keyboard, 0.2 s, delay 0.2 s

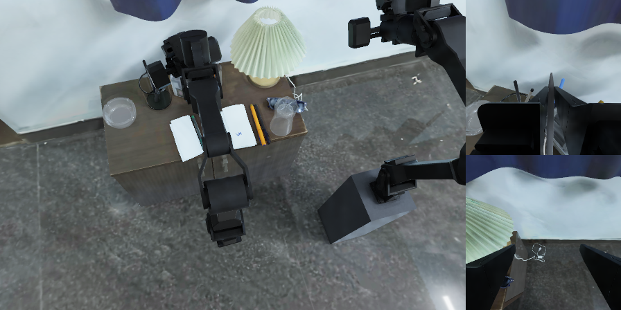R 348 616 629, -18 64 75, 97 -2 25, 86. L -144 691 599, -44 42 79, 87 -4 50, 7. Camera 900, 1 91 41, 100 -1 0

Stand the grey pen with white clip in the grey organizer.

L> d4 r3 w10 i6 j3 x3
